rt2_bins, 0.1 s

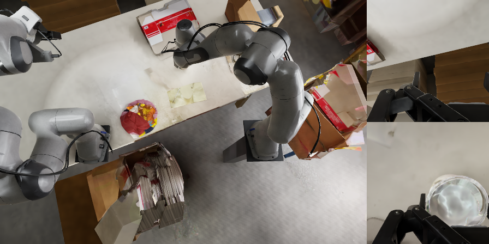R 434 -42 39, -1 -1 -100, -70 71 0, 76. L 350 537 418, 50 1 -86, -2 100 -1, 88. Camera -247 -8 1247, 25 -2 -97, -2 -100 1

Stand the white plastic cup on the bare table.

0 128 128 128 128 128 128 32 128 128 128 128 128 128 0
